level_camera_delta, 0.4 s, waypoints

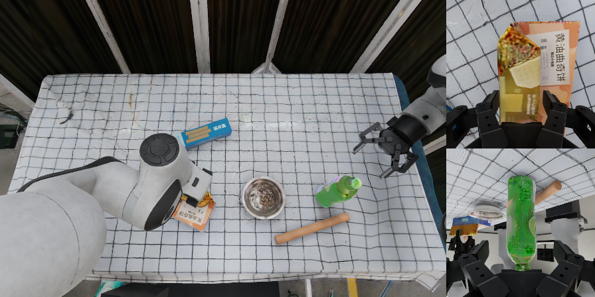R 411 695 225, -69 43 -58, 65 0 -76, 85. L -107 766 168, 0 100 0, -43 0 -90, 58. Camera 852, 1 93 36, 100 -1 0

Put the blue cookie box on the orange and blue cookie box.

R500499500500500501500 L500484500500500500501
